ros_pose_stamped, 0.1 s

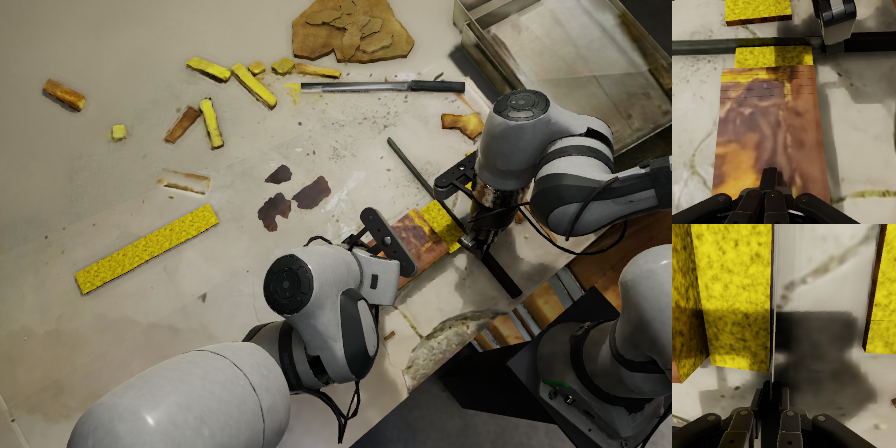R 256 -310 23, -30 14 -94, 0 -99 -15, 17. L 346 -134 58, -3 -49 -87, -100 7 -1, 1. Camera 233 58 943, 24 -19 -95, -61 -79 0
right_pose: {position: {x: 0.2563, y: -0.3096, z: 0.0230}, orientation: {x: -0.986, y: -0.013, z: 0.151, w: 0.073}}
right_gripper: {position: 0.0172}
left_pose: {position: {x: 0.3456, y: -0.1344, z: 0.0577}, orientation: {x: 0.658, y: -0.709, z: 0.174, w: 0.183}}
left_gripper: {position: 0.0008}

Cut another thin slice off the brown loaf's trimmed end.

right_pose: {position: {x: 0.2599, y: -0.3031, z: 0.0212}, orientation: {x: -0.986, y: -0.019, z: 0.143, w: 0.080}}
right_gripper: {position: 0.0000}
left_pose: {position: {x: 0.3444, y: -0.1364, z: 0.0595}, orientation: {x: 0.667, y: -0.699, z: 0.176, w: 0.186}}
left_gripper: {position: 0.0005}
